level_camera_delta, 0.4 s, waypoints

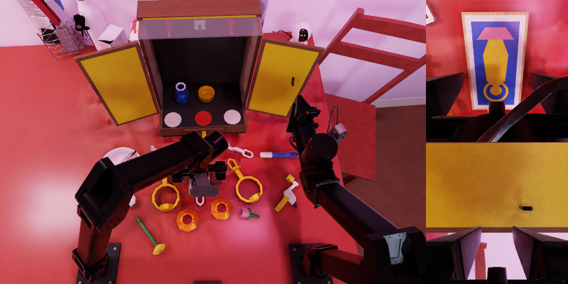R 250 628 419, -6 0 100, 0 -100 0, 40. L -26 846 270, 0 100 1, 100 0 6, 88. Camera 861, 2 90 43, 100 -2 0

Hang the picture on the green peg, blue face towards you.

R500500500500500500501 L500500500500500500445
